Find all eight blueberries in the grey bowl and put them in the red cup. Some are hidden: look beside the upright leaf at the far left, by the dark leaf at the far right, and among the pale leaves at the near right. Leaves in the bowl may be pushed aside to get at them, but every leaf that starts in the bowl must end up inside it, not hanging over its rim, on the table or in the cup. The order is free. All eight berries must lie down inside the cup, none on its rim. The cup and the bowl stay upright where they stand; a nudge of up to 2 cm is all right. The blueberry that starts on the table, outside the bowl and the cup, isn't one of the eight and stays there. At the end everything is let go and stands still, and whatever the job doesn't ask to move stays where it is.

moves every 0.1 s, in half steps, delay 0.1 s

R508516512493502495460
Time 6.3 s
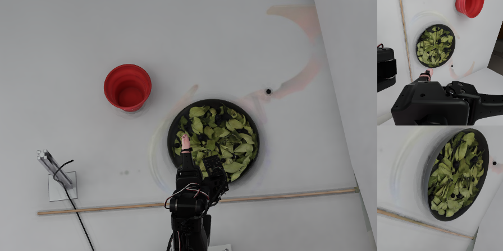C570 R497767323509584553510552415116

R515532527488502489460
R518550532482502492460
R518560532478502496460
R518560532478500496460
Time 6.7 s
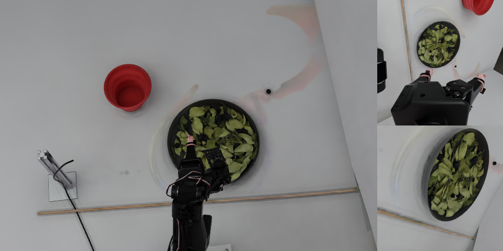C570 R500774328512588546512545411068

R519562528479502497460
R521564527480502496471
R521564527479502497485
R521564527480502499495
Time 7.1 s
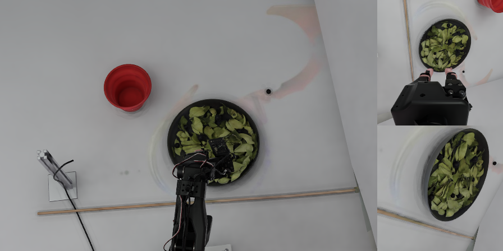C570 R503787335514593535513533407020

R522562528482502497500
R522562526482502497500
R524560527482502497500
R525562529480502499500
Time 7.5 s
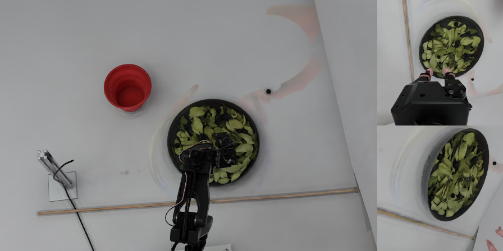C570 R506800341514597522513521403018

R526558530483500499500
R527560527482500500500
R524564524479500500500
R523560523482498500500
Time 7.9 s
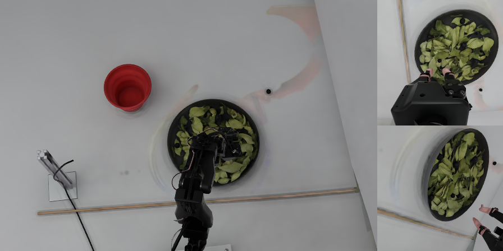C570 R510813347513599509514507401018

R517536514489498499500
R516530510492500499500
R516532510492500499500
R515532505490500501500
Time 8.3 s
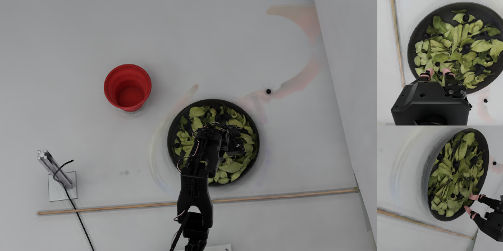C570 R512821350512599501516499401018

R511524504490500501500
R513520502494500500500
R513516499
R511512501
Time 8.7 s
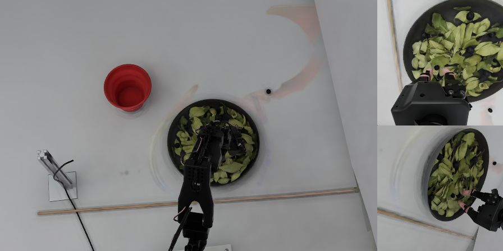C570 R513826350511599496517494402018

R511512501499502498500
R514512501
R514510504503502497500
R511506504
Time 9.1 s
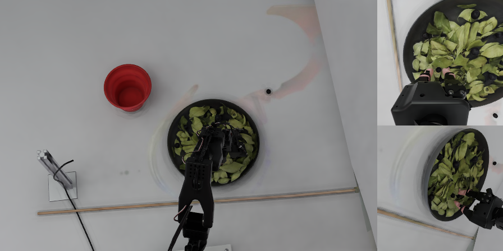C570 R514829350511599493516491402018

R510500505
R507498505
R508498503
R507498505
R507498505
R507498505
R508498503
R508498503
R507498505
R507498502
R508498503
R507498505
R508498503
R518506505
R525512507505502496500
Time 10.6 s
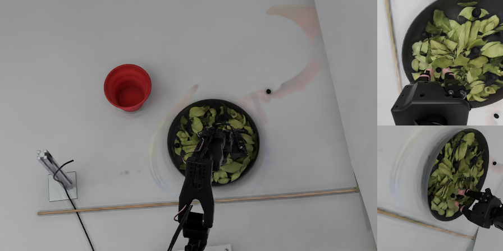C570 R514830350512599494516492402018

R527516506505504496500
R524518506506504495500
R517516507506502498500
R511514504
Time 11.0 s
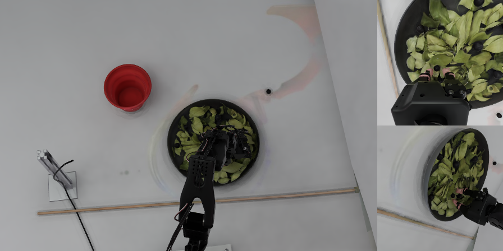C570 R517834351513599495515494401018

R507512505
R508510503
R508508501502500499495
R507506499500500500495
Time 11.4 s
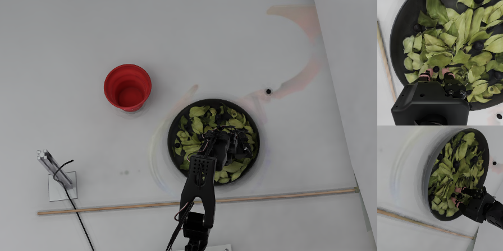C570 R518835352514599497515495401016

R506506495497502500493
R505506493497502500494
R505504493497500500495
R506504495499500498495
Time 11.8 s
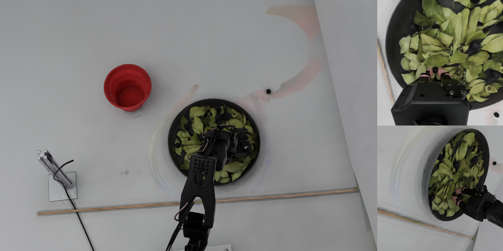C570 R518835353514599499515497401009

R506504495499502498495
R508504493497502500495
R506494495499502498506
R506482495
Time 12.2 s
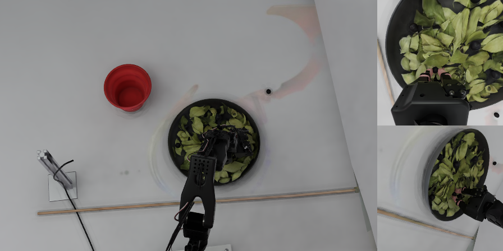C570 R518835353514599499515497401009

R506464495
R507448502500504497500
R508462503
R507484502
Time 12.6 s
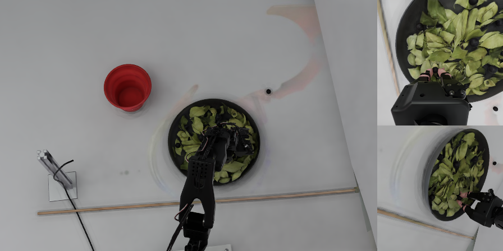C570 R518830352514599498514495401009

R507496496
R506496498
R507496499
R507496499
R507496499
R507496499
R507496499
R507496499
R507496499
R506496498
R506496498
R507496499
R500482506504492499500
R494472511504484499500
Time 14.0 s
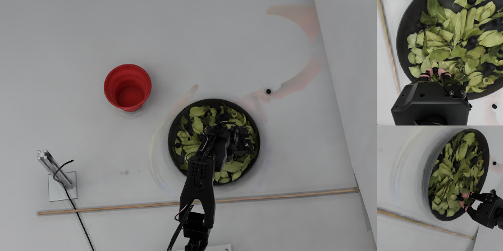C570 R518829352514599497515495401009

R483460523510474499500
R477456528513468499500
R471460531511464501500
R469466532511464501500
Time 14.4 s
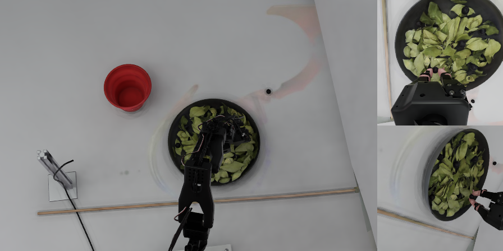C570 R515822356514599507534501406009

R466472535511464501500
R463472540514464501500
R460474540516466500500
R461476537514466501500
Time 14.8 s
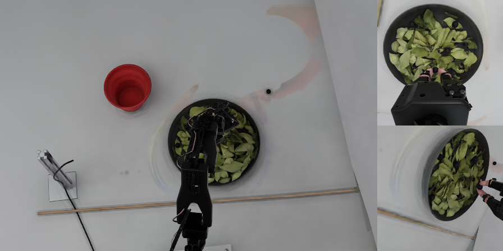C570 R507818362510598516556507418009

R459478538516464500500
R457482535514464501500
R452484534514464501500
R451486532514464501500
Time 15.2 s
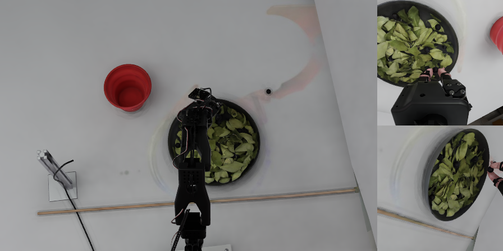C570 R499813369504596528575516436009

R448486529514466501500
R450488528514466501500
R447488528514466501500
R447488525516466500500
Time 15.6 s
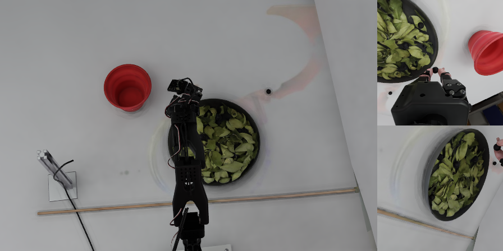C570 R488811375495593538589521459009

R449490521516466500500
R446492520516466500500
R448494519518466500500
R446494518520468499500
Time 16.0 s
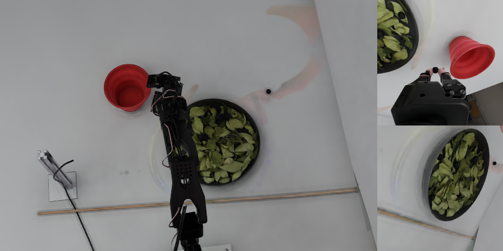C570 R477810379485588545596524485009

R448500516520468499500
R452504515521470497500
R471502509514482498500
R478508506511486498500
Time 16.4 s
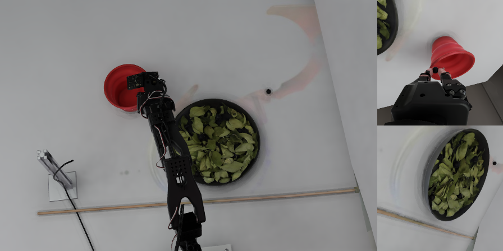C570 R468810382476583551597523508009

R477510510516482497500
R474512507513484497500
R482504507510490499500
R491506505509492498500
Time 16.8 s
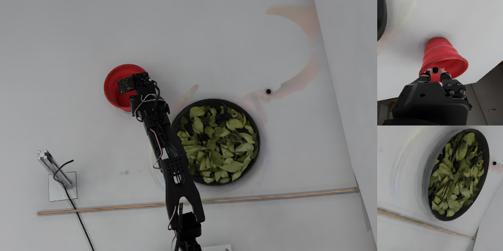C570 R463813382472579554596520521009

R491506505509492498500
R491510502507494499500
R490508504507494499500
R491508502506494498500
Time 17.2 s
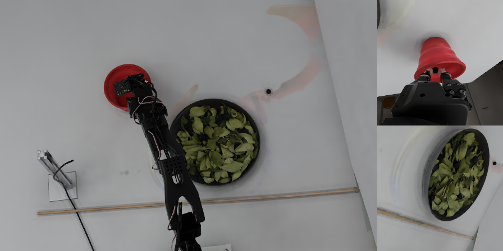C570 R461815383470577556595518526009

R493508501506494498500
R497500503507496499500
R500498503
hold
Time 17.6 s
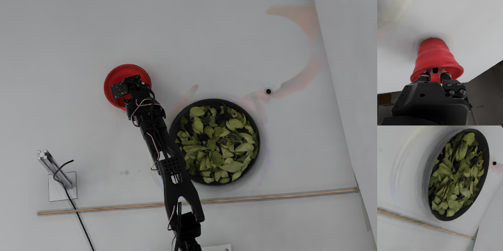C570 R459816383468575558594517530009

R501492504
R501494504
R501494504
R501496504
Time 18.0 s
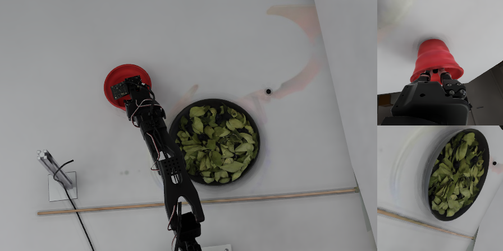C570 R459817383468576557594517530009

R501494504
R503496503
R503496503
R503496503
hold
R503496503
R503496503
R503496503
R503496503502500499514
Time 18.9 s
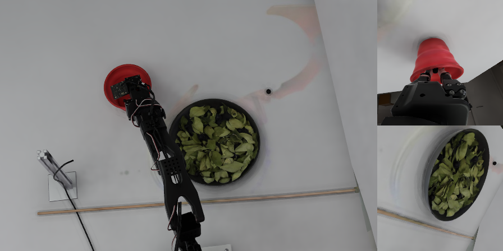C570 R459816383468575558594517530009

R503496503500500500513
R503496503502500499509
R503498503
hold
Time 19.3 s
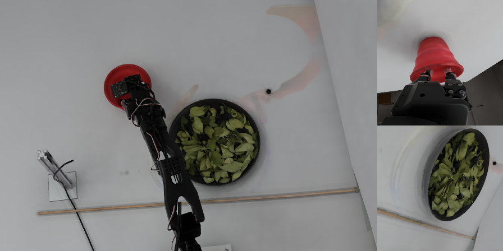C570 R459816383468575558594517530020

hold
hold
R510494496493506501500
R519488491486512502500
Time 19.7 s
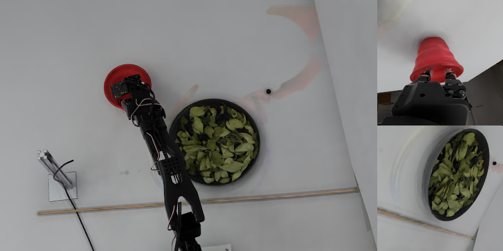C570 R459816383468575558594517530020

R538480486479518500495
R555480481473524497495
R568484475473526494500
R569488469476526494500
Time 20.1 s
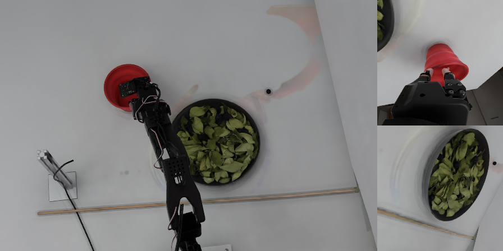C570 R466813379475584547597519517017

R568490462476528494500
R565494456478528493500
R546494473488520495500
R542496469486518496500
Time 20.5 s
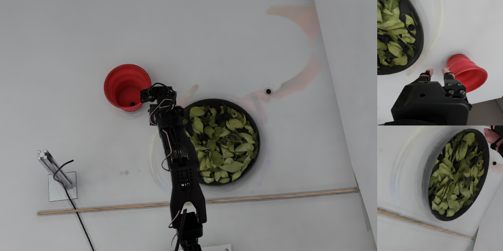C570 R478813371486592536599516499016

R548496455482524495500
R542498466486520496500
R539502463485520495500
R545508448480526496500
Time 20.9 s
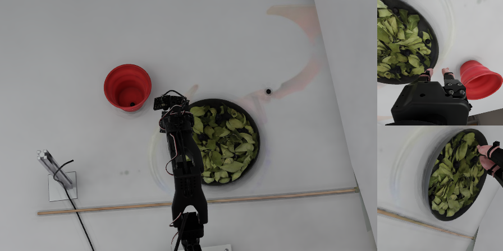C570 R485813364492596527598512486016

R538504461488520495500
R534508463488520495500
R537516451482526495500
R531512462486520496500
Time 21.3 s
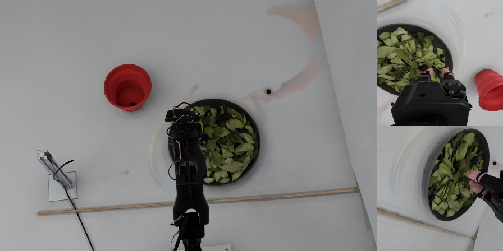C570 R492815354498599515596506471016

R526518469489520496500
R528526465486522496500
R525524468486518496500
R519526473489516496500
